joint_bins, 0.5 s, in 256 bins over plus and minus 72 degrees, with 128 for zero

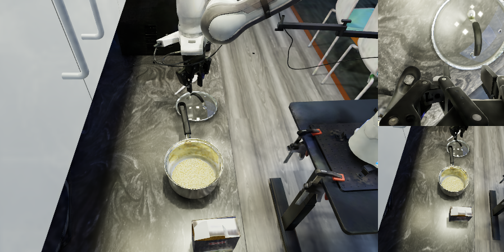R joints -29 28 16 -92 -5 116 -141, 646 -164 143, -3 6 -100, -78 -62 -2, 46. Camera 697 523 739, -3 -65 -76, -100 5 0

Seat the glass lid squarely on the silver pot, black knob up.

126 129 127 125 125 134 121 133
